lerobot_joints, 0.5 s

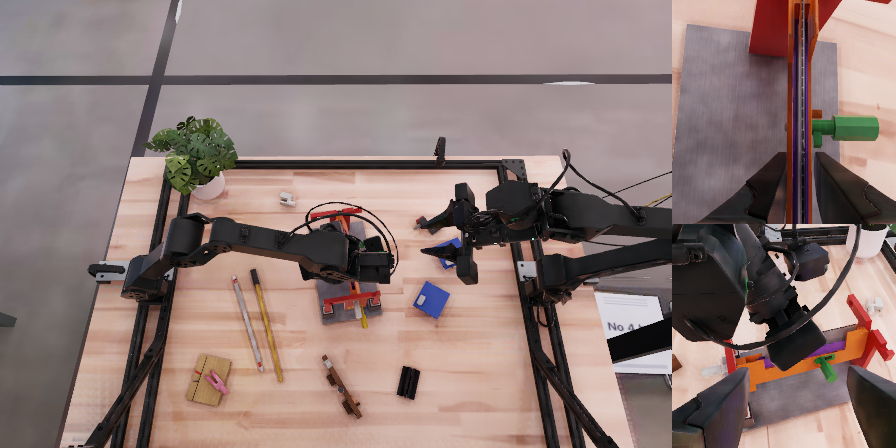R joints -4 53 52 -32 0 1, 26 -152 280, 8 84 -53, 100 -9 0, 45. L joints -2 129 109 -65 -32 -105, 64 1 113, 52 -11 -85, 17 -96 23, 13. Camera -303 8 1029, 43 1 -90, 1 -100 -1
{"right_j1.pos": -4.1, "right_j2.pos": 52.6, "right_j3.pos": 52.1, "right_j4.pos": -31.5, "right_j5.pos": 0.5, "right_j6.pos": 0.6, "right_grip.pos": 56, "left_j1.pos": -1.7, "left_j2.pos": 128.6, "left_j3.pos": 108.7, "left_j4.pos": -65.2, "left_j5.pos": -31.7, "left_j6.pos": -104.6, "left_grip.pos": 16}

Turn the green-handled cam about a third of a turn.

{"right_j1.pos": -4.1, "right_j2.pos": 52.6, "right_j3.pos": 52.1, "right_j4.pos": -31.5, "right_j5.pos": 0.5, "right_j6.pos": 0.6, "right_grip.pos": 57, "left_j1.pos": -3.3, "left_j2.pos": 127.4, "left_j3.pos": 111.8, "left_j4.pos": -69.9, "left_j5.pos": -31.5, "left_j6.pos": -105.6, "left_grip.pos": 20}
